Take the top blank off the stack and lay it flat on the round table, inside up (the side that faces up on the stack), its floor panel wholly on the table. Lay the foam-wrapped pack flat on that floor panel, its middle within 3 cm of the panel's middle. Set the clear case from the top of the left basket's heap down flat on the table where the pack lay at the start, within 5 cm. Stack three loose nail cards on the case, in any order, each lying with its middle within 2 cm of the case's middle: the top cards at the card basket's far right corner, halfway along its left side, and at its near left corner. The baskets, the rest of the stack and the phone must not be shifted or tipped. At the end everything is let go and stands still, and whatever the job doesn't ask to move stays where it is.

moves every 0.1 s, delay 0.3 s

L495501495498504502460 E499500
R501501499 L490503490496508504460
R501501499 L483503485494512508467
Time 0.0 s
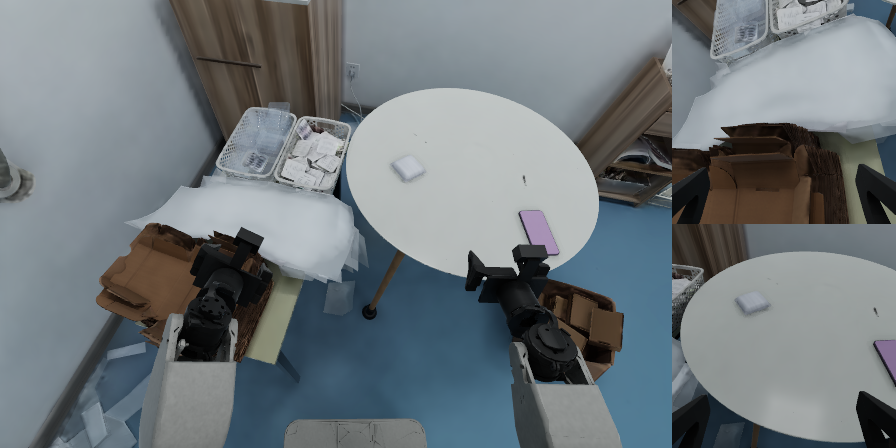C559 R577653324502536593600500498089e569643165 L450654322497561579587540472089e446646173 E500558

R501502499 L477503480493515510488e455485489
L477503478492517510500e455482489
L476503479493515510500
L481505479493516509500
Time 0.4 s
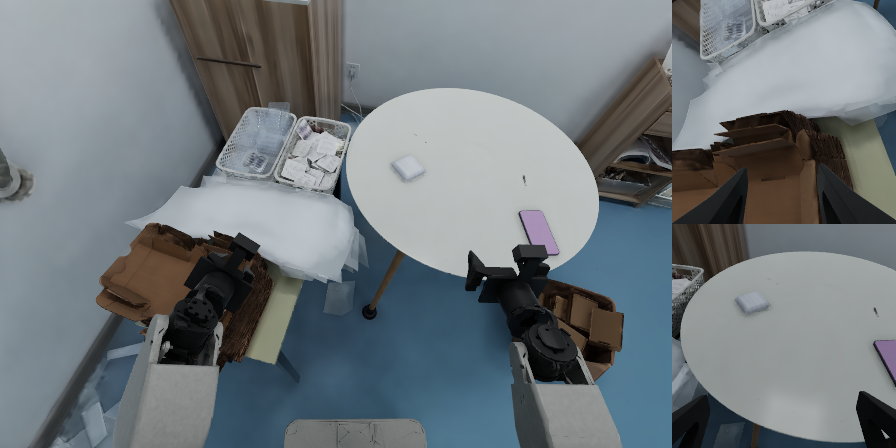C559 R577653324502536593600500498089e569643165 L446655317506567574577544454041e433642172 E500558

L479504478492517510500
L477504478492516510500
L479503478492517509500e461473494
L479504478492517509500e464472495
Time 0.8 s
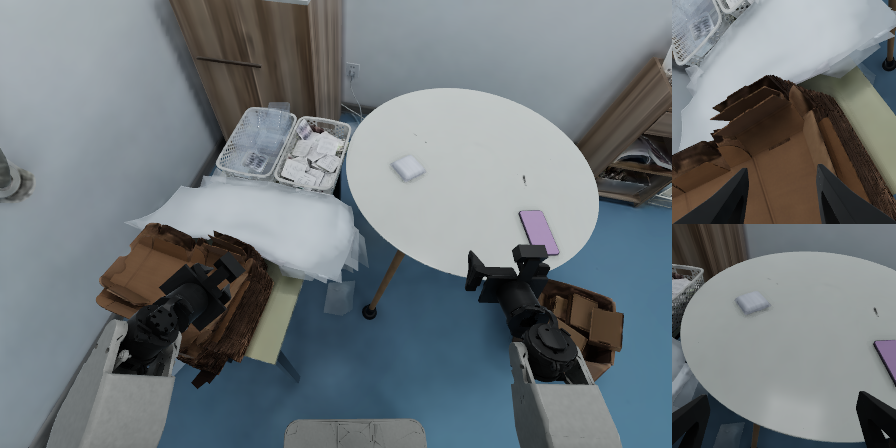C559 R577653324502536593600500498089e569643165 L437657309511575565559547435041e415634169 E500558

L480504479492516509500
L480506477491516510500
L479505478492516510500
L478504479492516509500
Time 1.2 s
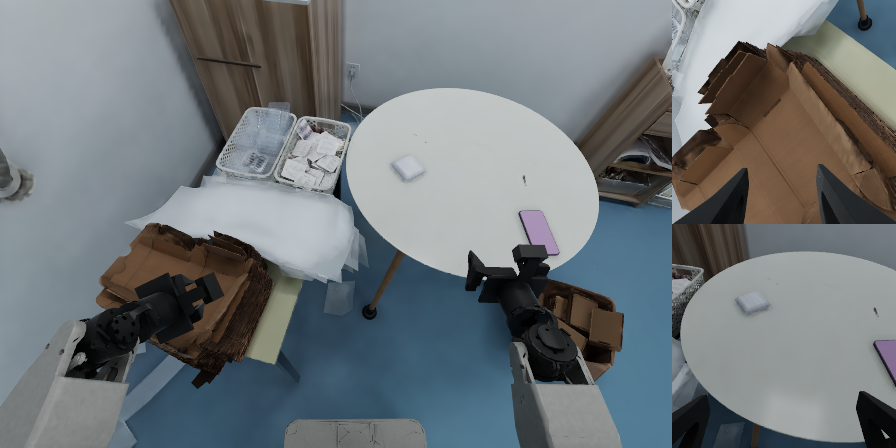C559 R577653324502536593600500498089e569643165 L430657301516583553536545418041e398622167 E500558

L479505477491516509500
L478506477492516509500e482476496
L479506477492516509500e487481496
L487505486495508505500
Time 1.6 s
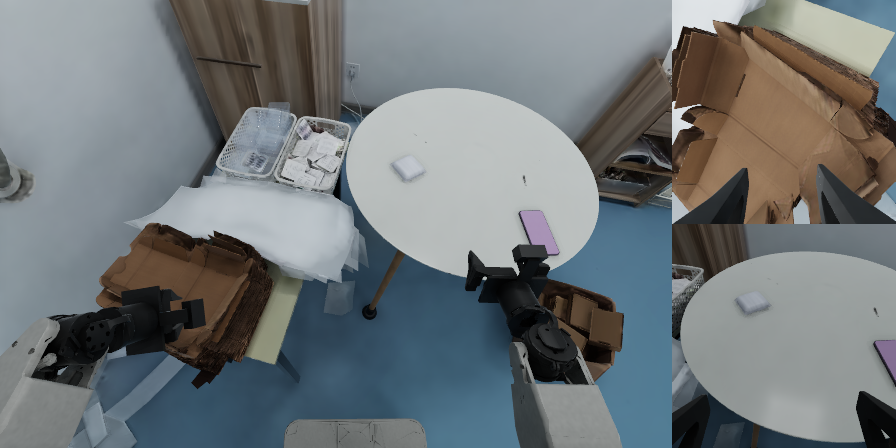C559 R577653324502536593600500498089e569643165 L422658293515590540509539408041e387611167 E500558

L489505487495507505500
L487503487495510506500e500497496
L486502486495510506500e504501495
L492502492497504502500
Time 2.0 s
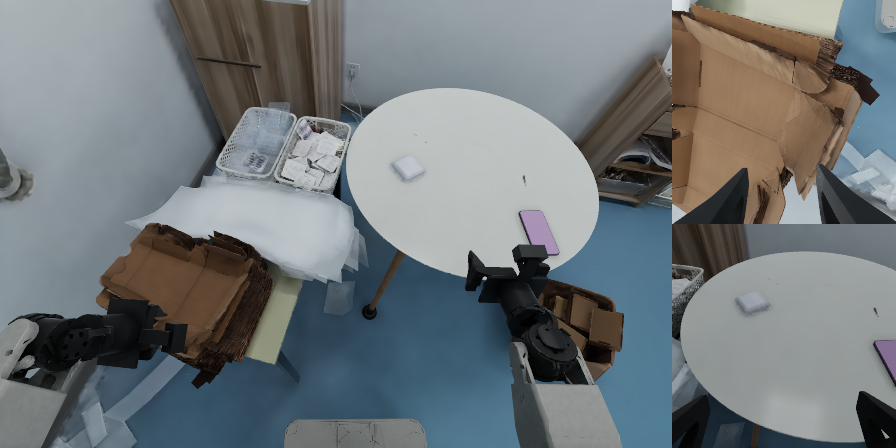C559 R577653324502536593600500498089e569643165 L417659287513594530491532406041e382605166 E500558

L494503493497503502500
L492502492497504503500e509508495
L492502492497505503500e512512493
L494502494498503501500
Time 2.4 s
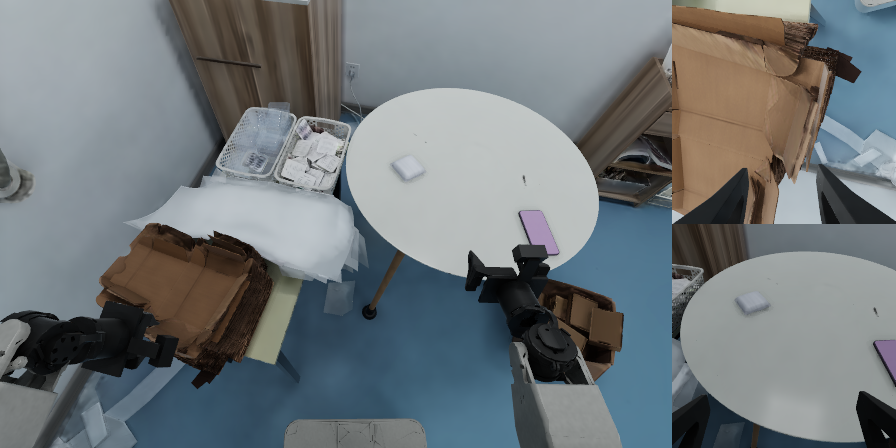C559 R577653324502536593600500498089e569643165 L413659284510596525479526406041e382604165 E500558

L494501495499503502500
L492500494498504503500e508507496
L493501494498504502500e511511495
L498501497
